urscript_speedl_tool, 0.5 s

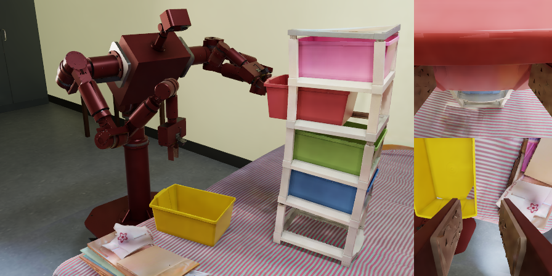R -134 588 1403, 0 100 0, -44 0 -90, 26. L 271 353 1580, 70 55 -45, -53 -1 -85, 70. Camera 1000, 0 34 94, 100 0 0

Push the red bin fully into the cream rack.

speedl(in_tool([0.000, 0.000, 0.000, 0.00, 0.00, 0.00]), a=5) # right
rq_move(167) # right
speedl(in_tool([0.035, 0.000, 0.046, -0.01, 0.00, 0.02]), a=5) # left
rq_move(15) # left
